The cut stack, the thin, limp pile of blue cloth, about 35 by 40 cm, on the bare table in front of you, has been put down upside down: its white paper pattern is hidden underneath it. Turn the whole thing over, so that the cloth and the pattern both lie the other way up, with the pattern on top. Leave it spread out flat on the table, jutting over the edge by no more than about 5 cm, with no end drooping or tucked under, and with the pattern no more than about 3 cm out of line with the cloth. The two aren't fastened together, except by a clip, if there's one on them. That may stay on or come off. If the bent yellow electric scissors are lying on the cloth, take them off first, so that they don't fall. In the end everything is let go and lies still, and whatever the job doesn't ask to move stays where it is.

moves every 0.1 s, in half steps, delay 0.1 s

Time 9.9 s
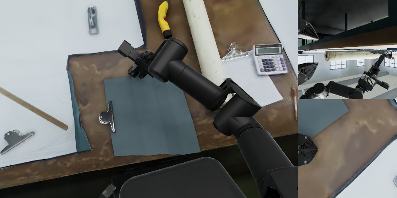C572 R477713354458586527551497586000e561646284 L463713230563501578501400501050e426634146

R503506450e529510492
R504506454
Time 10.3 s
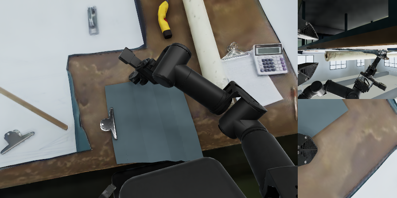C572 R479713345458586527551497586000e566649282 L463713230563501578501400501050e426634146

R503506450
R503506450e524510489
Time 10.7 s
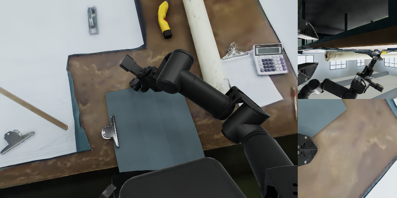C572 R480713339457586527551498586000e569651279 L463713230563501578501400501050e426634146

R505506450
R503506450
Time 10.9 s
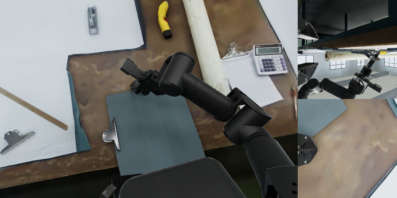C572 R481713335458586528551497586000e571653278 L463713230563501578501400501050e426634146

R503506450e522508489
R503506450e525504491
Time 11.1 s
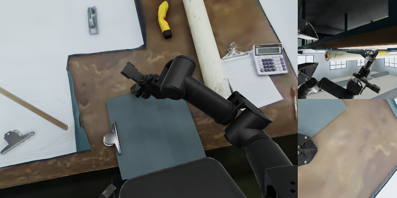C572 R481713332458586527551498586000e572654276 L463713230563501578501400501050e426634146

R506506452
R505506450
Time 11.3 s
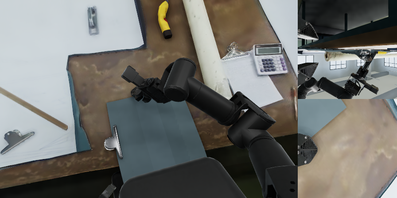C572 R482713328458586527551498586000e574655275 L463713230563501578501400501050e426634146

R505506448
R510484469e522492503
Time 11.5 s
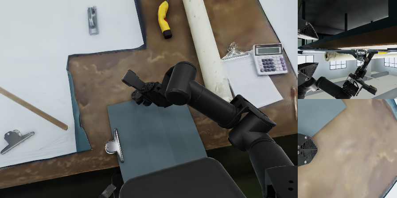C572 R482713323458586528551498586000e576656273 L463713230563501578501400501050e426634146

R515462490e523478521
R531436522
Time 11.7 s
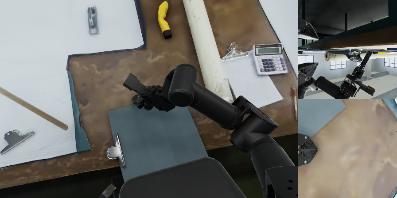C572 R485712320459588524550500587000e578655274 L463713230563501578501400501050e426634146

R538420531
R550416535
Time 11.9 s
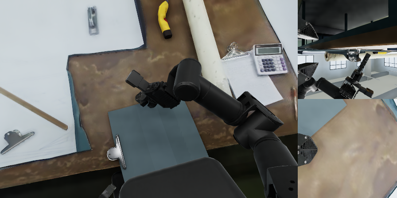C572 R488707322459588524550500587000e580653276 L463713230563501578501400501050e426634146

R554414536e551454529
R554414536e558442532
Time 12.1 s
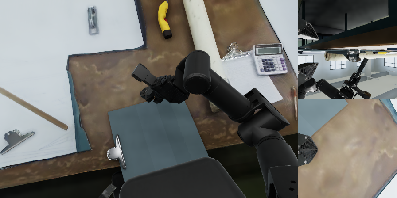C572 R494700324458588523550500587000e583650277 L463713230563501578501400501050e426634146

R559416540
R556416534
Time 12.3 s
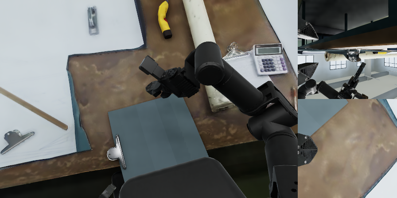C572 R500693327458588524550500587000e589645280 L463713230563501578501400501050e426634146

R556414534
R531442524
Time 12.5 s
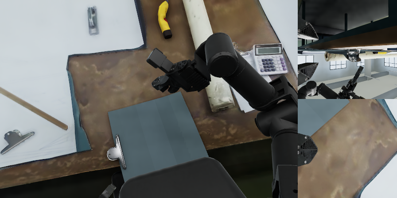C572 R506686329458588524550500587000e593640282 L463713230563501578501400501050e426634146

R506472513
R490490499
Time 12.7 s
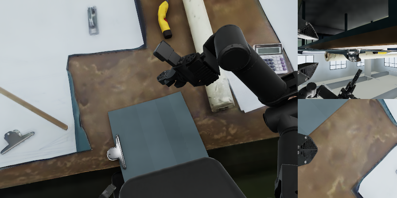C572 R510682332459587525551499586000e596637283 L463713230563501578501400501050e426634146

R492490499
R492490499
R492490499
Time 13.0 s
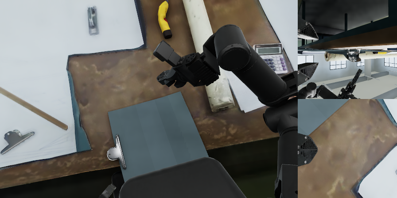C572 R509682331458587525550499586000e596636283 L463713230563501578501400501050e426634146

R494494499
R496496499
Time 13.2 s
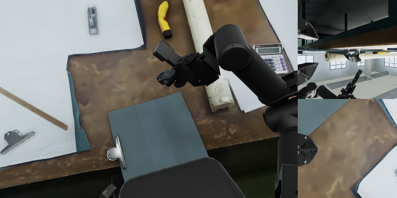C572 R509681331458587525550499586000e596636283 L463713230563501578501400501050e426634146

R498496500
hold
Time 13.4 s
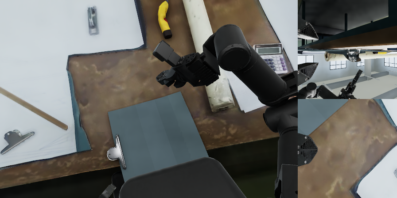C572 R509681331458587525550499587000e596636283 L463713230563501578501400501050e426634146

hold
hold
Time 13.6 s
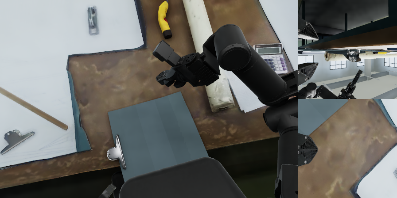C572 R509681331458587525550499587000e596636283 L463713230563501578501400501050e427635146

hold
L523500509500498498500
L544502518500494498500
L557500524500492498500
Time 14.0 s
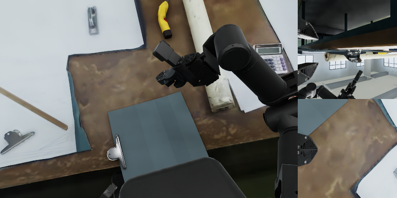C572 R509681331458587525550499587000e596636283 L466713230562501578500400501050e428635146

Re524470505 L557498524502494500500
Re529462508 L553498523502494500500
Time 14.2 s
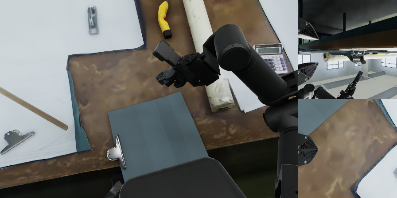C572 R508680331457587525550500586000e597635284 L472714233560501580500400501050e432636145

R508504501 L549498525
L537500525500496500490
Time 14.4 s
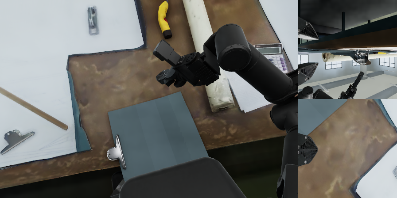C572 R509680332458587526550499586000e599632284 L477714235559501581500400501050e436638144

Re522468505 L527498526500498500490
Re522468505 L512498516500498500460
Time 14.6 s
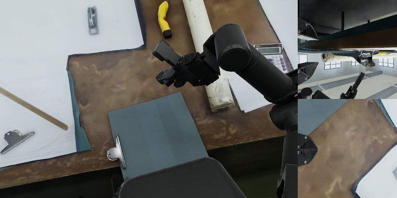C572 R508680331457587525550499587000e599632285 L480714237558501582500400501046e438639144

R506502503 L503498506502500500460
L500500502500500500467
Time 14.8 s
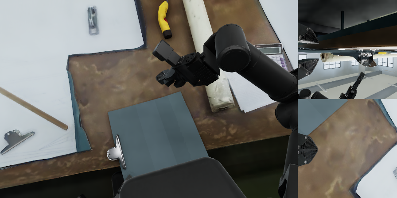C572 R509681332458587526550499587000e601629285 L481714238558500582500400501024e439639144

L500500502500500500486
hold
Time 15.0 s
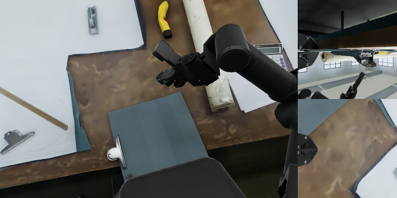C572 R508681331458587525550499587000e601629285 L481714238558500582500400501005e439639144

hold
hold
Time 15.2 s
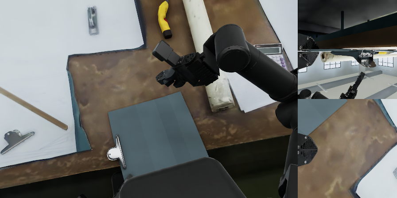C572 R508681332458587526550499587000e601629285 L481714238558500582500400501005e439639144

R526496514500502502500 L499490504496500512496
R553494529501502504500 L499478506493500523496
